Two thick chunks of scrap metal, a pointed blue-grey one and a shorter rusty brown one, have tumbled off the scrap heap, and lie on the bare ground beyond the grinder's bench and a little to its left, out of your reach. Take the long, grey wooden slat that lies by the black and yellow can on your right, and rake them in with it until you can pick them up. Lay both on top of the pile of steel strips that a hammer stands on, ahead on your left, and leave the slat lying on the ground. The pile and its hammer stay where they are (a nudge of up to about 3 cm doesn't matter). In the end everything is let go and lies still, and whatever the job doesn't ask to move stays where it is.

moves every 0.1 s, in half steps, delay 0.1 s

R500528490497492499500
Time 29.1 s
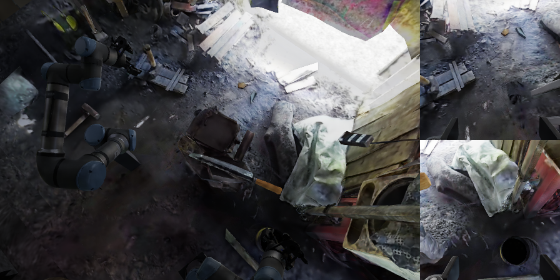C572 R565771236537587532563502422088 L406775436536588531563501423087

R502554482494482502500
R502598467490468502500
R503634454485456503500
R502668443482444503500
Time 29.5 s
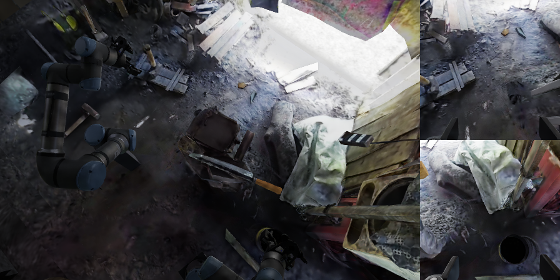C572 R565779234534588532569500428088 L406775436536588531563501423087

R503692434478436503500
R503706430478432503500
R502716426476430504500
R503718423476428504500
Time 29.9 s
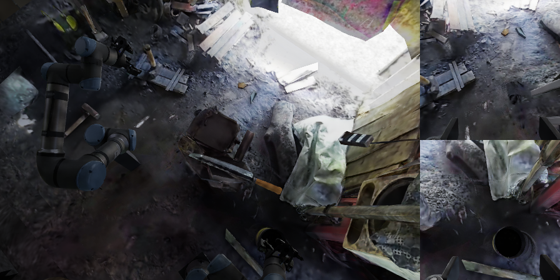C572 R565802226524592532586495449088 L406775436536588531563501423087

R503720423476428504500
R503722423476426504500
R501722421476426504500
R501722421476426504500
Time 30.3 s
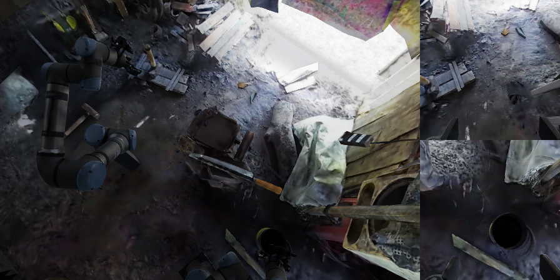C572 R566829217513595527597493478088 L407775436536588531563501423087

R501722421476426504500
R500722422476426504500
R500722422476426504500
R499722421475428503500
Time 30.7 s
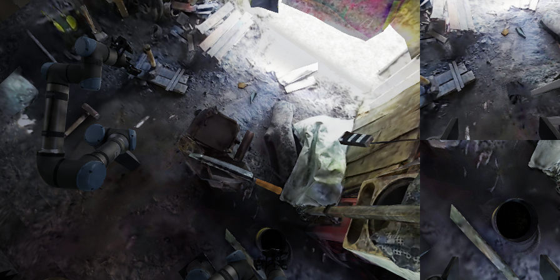C572 R567856208504598520599494510088 L407775436536588531563501423087

R500722422475428503500
R499720425478434503500
R498718431480440502500
R498716441482448503500
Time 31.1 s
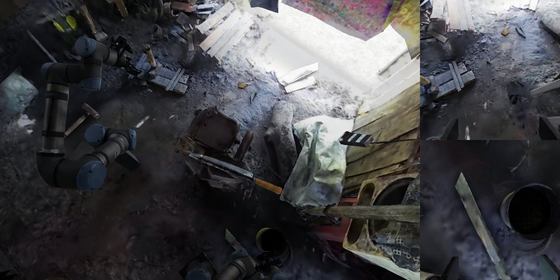C572 R567882199499599511592497538088 L407775436536588531563501423087

R496714449486456500500
R495712457489464498500
R493710461491470497500
R492710464492472496494
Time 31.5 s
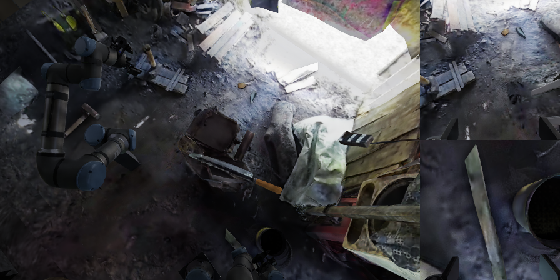C572 R567908194497600505584500554088 L407775436536588531563501423087

R493710466493474497494
R496702469495476496492
R494696470495478496490
R495672475495480496500
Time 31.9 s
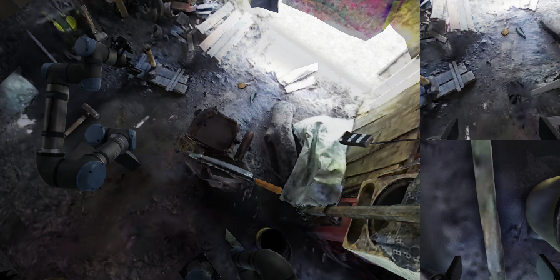C572 R567933190499600502578500563082 L407775436536588531563501423087

R494650477495482496500
R496604483496488498500
R496566488499492498500
R498536494
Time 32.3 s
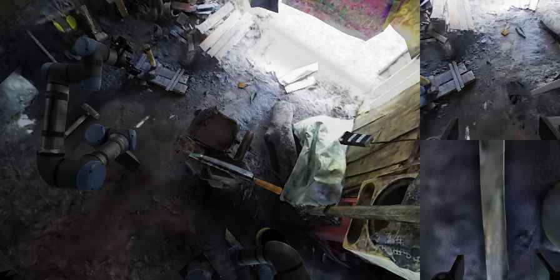C572 R566949187500600500573500568078 L407775436536588531563501423087

R499518496
R501510497
R500506500
hold
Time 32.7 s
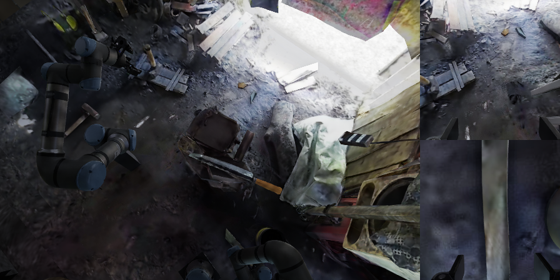C572 R566951187500600500573500569078 L407775436536588531563501423087

hold
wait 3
R498516501499500498500
R497536502498500494500
R495564506498500490500
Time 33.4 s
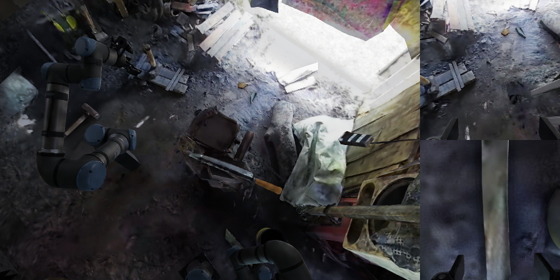C572 R566952187500600500573500569078 L407775436536588531563501423087

R493588507497500485500
R494604509497500482500
R494614509497500482500
R496612508499500484500
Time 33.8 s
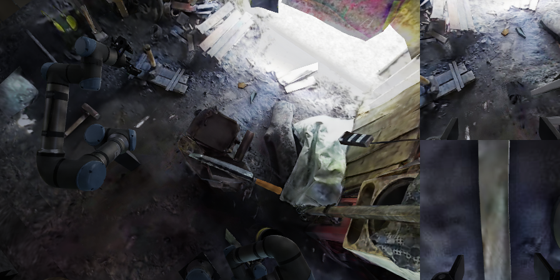C572 R566963188507600499573496569078 L407775436536588531563501423087

R496608505499498488500
R499592503500498493500
R503578501
R503560501
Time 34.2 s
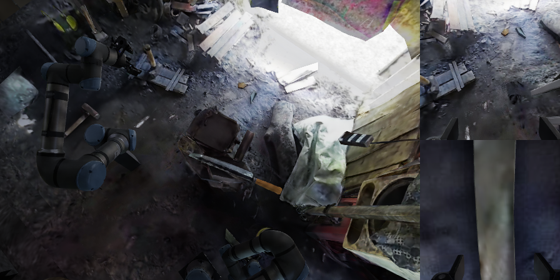C572 R565975189511599499572493569078 L407775436536588531563501423087

R504546499
R502532499
R502520499
R501512497500500500460
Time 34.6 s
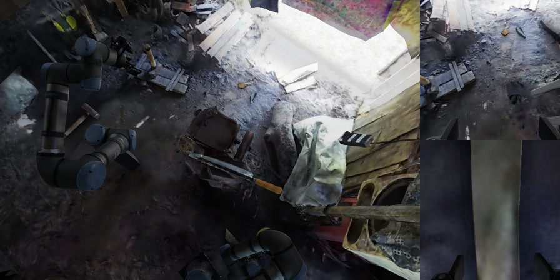C572 R566981189512599499572492569078 L407775436536588531563501423087

R501506497500500500460
R499502498500500500460
hold
R500500500500500500460
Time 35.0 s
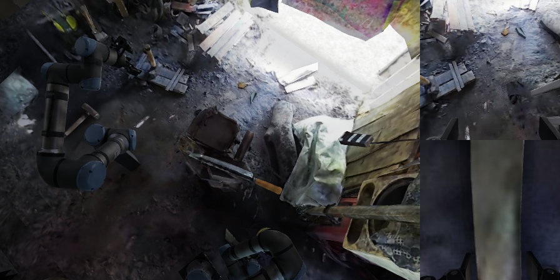C572 R566981189512599499572492569053 L407775436536588531563501423087

R500500500500500500460
R500500500500500500460
R500500500500500500460
R500484500 L501502497497498502500
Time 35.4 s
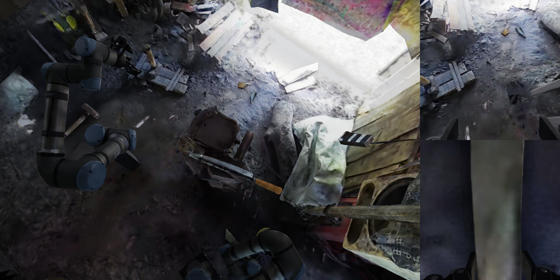C572 R566981189512599499572492569053 L407775436536588531563501423087

R502470499 L500506493492496503500
R499446503498500501490 L500508490489494505500
R500426507498500504490 L501512487486492505500
R490410521500500510490 L501514484485490506500
R478398535501500516490 L500514483483488507500
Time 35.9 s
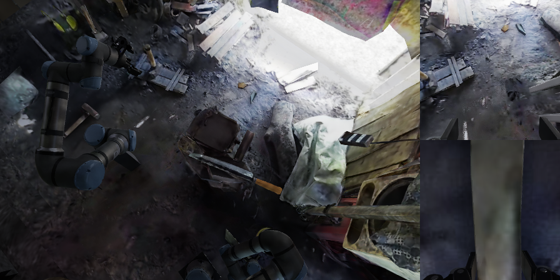C572 R565975189510599498572494569053 L407776435533590528566499424087

R462390551503498522490 L501516480478488508500
R450382564504496527490 L501518477477486509500
R435376574504496531490 L502520474474484511500
R425372581507494534490 L501522473471484511500
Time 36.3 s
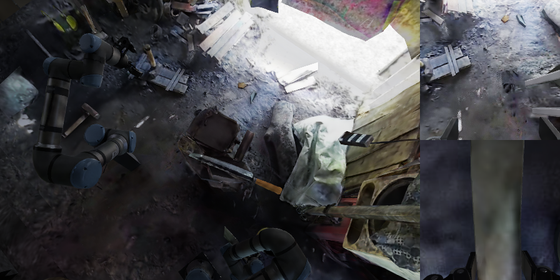C572 R561962195501600500572500570053 L407778433529593521570495428087

R416370585508494536490 L502524472471482511500
R409370590509494538490 L501524470469482512500
R403370592509494538490 L501526470469482512500
R398370592511492536490 L501526470469480512500
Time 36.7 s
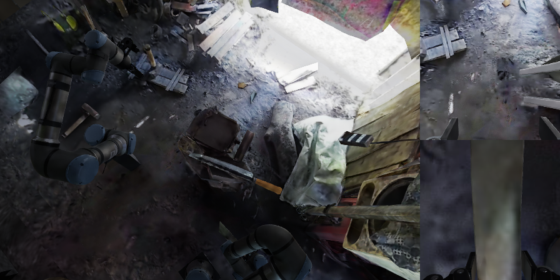C572 R551947206485599503569508572053 L407781429524596511575489435087

R394370593509492535490 L501526470467480513500
R390372593508490533490 L503524469467480513500
R385376594507488531490 L503524469467480513500
R381380595508486529490 L502524467469482514500
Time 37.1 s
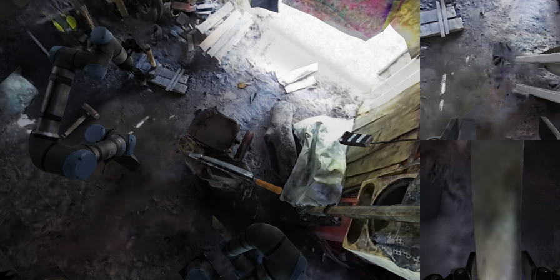C572 R538932217471596506565515575053 L407784426518598500581485443087

R376390598505484525490 L502524467470482513500
R370400600505482521490 L502524467470482513500
R362416606503478515490 L501524470469482512500
R352428610501474509490 L501524470467480513500
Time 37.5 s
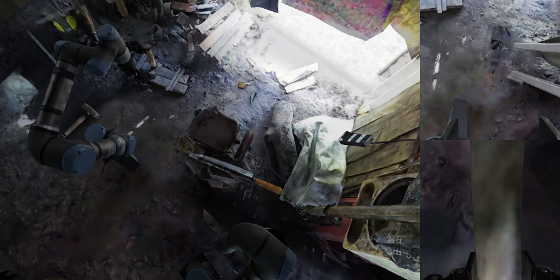C572 R523919229461592506558519579053 L407787422513598489586483452087

R342444617499468498490 L501524470467480513500
R334454622498462490490 L503524469467480513500
R314472629494454467490 L503522469469480512500
R296486634492448450490 L504522468469482512500
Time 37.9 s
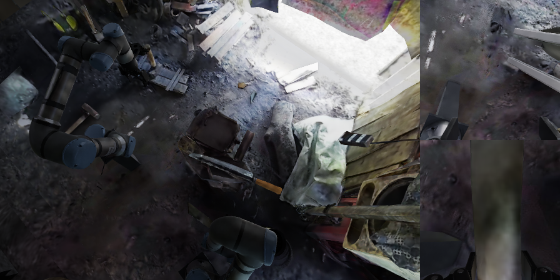C572 R505913244462593499546520586053 L408790418510597477590481461087

R277500630497444429490 L504522468469482512500
R261510626504442414490 L504522468467482513500
R243516614519440404490 L503522469467480513500
R230518602531438398490 L503522469467480513500
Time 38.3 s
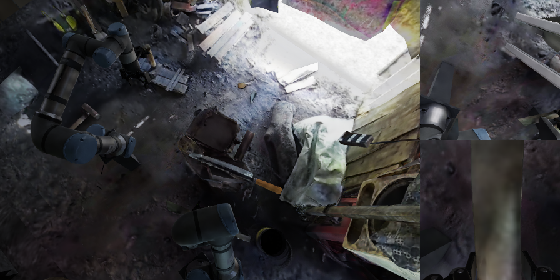C572 R479914259493599490529512595053 L408792415507593465594482471087

R220518599544432399490 L503522469467480513500
R215516598551426401490 L503524469469480512500
R221514610553414412490 L503524469469480512500
R226512624552404418490 L503524469469480512500
